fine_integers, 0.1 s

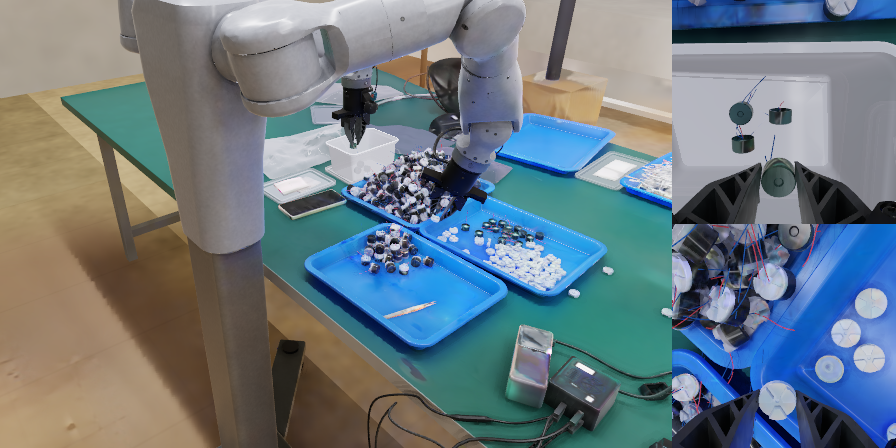R 423 -150 68, -11 32 -94, 59 -74 -32, 18. L 519 237 93, 0 -1 -100, -100 -1 0, 18. Camera -391 -798 651, 55 66 -51, 77 -63 0
42252,-14998,6783,-26532,-8923,27,1783,51851,23708,9337,22221,-22061,95,1818

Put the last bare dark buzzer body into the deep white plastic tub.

42797,-15919,6329,-27065,-9503,41,0,51798,23793,7861,22240,-22060,-14,0
